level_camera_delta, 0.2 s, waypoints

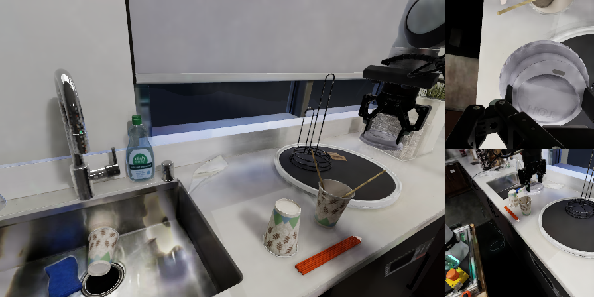R 433 201 568, 0 100 1, -60 -1 80, 74. Camera 446, 2 41 91, 100 -6 0

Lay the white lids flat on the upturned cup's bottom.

R432490454499492499460
